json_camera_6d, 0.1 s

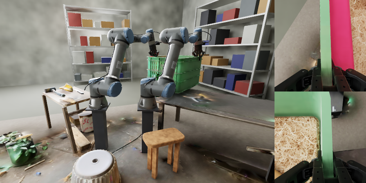R 673 -354 1579, 25 81 53, 74 19 -64, 19. L 204 -376 1648, 26 81 53, 74 18 -64, 18. Camera 861, 0 -96 -28
{"right": {"position": [0.673, -0.354, 1.579], "rotation": [0.620, -0.551, 0.558, 0.744, 0.187, -0.642], "gripper": 0.019}, "left": {"position": [0.204, -0.376, 1.648], "rotation": [0.617, -0.558, 0.555, 0.744, 0.185, -0.642], "gripper": 0.018}}

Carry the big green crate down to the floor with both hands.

{"right": {"position": [0.662, -0.359, 1.589], "rotation": [0.610, -0.556, 0.564, 0.751, 0.177, -0.637], "gripper": 0.000}, "left": {"position": [0.192, -0.377, 1.655], "rotation": [0.611, -0.559, 0.561, 0.751, 0.183, -0.635], "gripper": 0.000}}
